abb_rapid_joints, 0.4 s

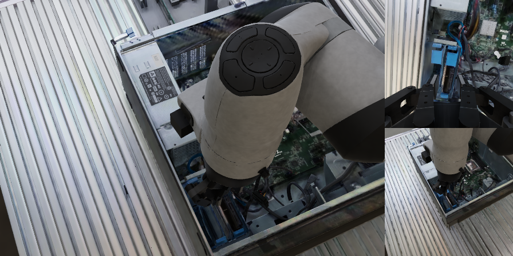R joints -6 -5 9 -135 1 132 51, 498 29 222, 3 0 -100, -100 6 -3, 29. Camera 673 184 891, -26 -36 -90, -80 59 0
MoveAbsJ [-5.7,-4.6,9.1,-135.0,0.7,132.1,51.2], vmax, fine, tool0;
g_MoveTo 29.4;

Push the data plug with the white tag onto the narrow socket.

MoveAbsJ [-4.7,-9.9,7.0,-138.2,4.2,133.5,31.9], vmax, fine, tool0;
g_MoveTo 29.5;
